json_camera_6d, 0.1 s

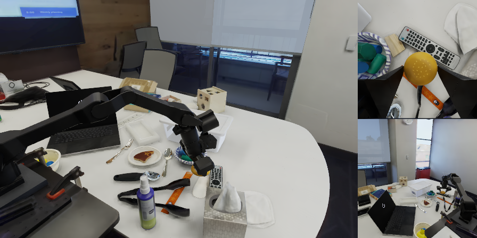R 79 182 815, 28 81 52, 32 43 -84, 70. Camera 616, 0 -89 -45
{"arm": {"position": [0.079, 0.182, 0.815], "rotation": [0.905, -0.403, 0.135, 0.319, 0.433, -0.843], "gripper": 0.070}}

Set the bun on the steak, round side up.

{"arm": {"position": [0.079, 0.179, 0.813], "rotation": [0.905, -0.404, 0.133, 0.317, 0.432, -0.844], "gripper": 0.065}}
